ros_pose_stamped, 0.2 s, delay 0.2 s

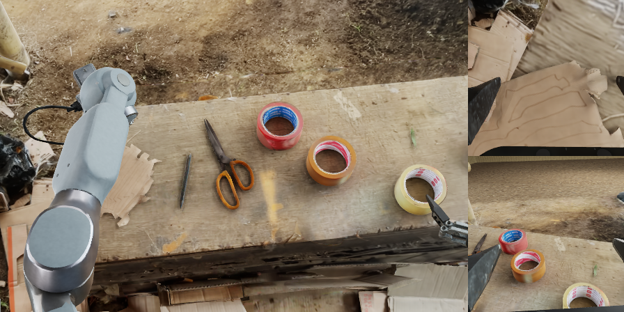R 417 -322 275, 92 26 -28, 27 -96 -1, 101. L 718 314 8, 19 25 -95, 46 -88 -14, 101. Camera 112 93 1192, 41 -6 -91, -14 -99 0
right_pose: {position: {x: 0.4172, y: -0.3221, z: 0.2755}, orientation: {x: -0.792, y: -0.107, z: -0.595, w: 0.086}}
right_gripper: {position: 0.1014}
left_pose: {position: {x: 0.7184, y: 0.3144, z: 0.0081}, orientation: {x: -0.961, y: -0.227, z: -0.120, w: 0.100}}
left_gripper: {position: 0.1014}

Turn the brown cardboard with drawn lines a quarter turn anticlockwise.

left_pose: {position: {x: 0.6829, y: 0.3435, z: 0.0082}, orientation: {x: -0.940, y: -0.307, z: -0.103, w: 0.107}}
